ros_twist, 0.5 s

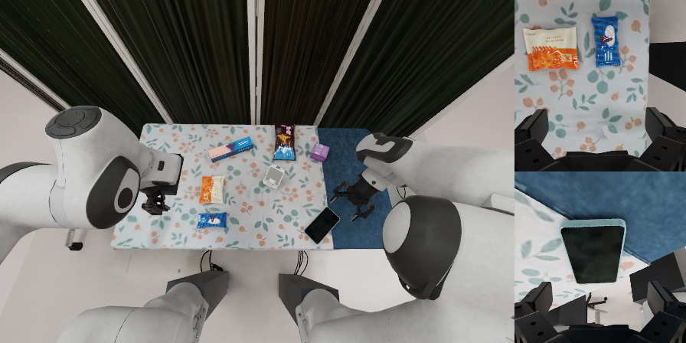R 350 -330 86, -50 46 -74, -70 -71 3, 85. L 328 251 299, 0 -1 -100, -100 0 0, 85. Camera 166 -1 855, 40 1 -92, 4 -100 1

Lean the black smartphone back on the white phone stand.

right_twist: {linear: {x: -0.017, y: 0.013, z: -0.034}, angular: {x: 0.02, y: 0.00, z: 0.01}}
right_gripper: {position: 0.085}
left_twist: {linear: {x: 0.000, y: 0.000, z: 0.000}, angular: {x: 0.00, y: 0.00, z: 0.00}}
left_gripper: {position: 0.085}
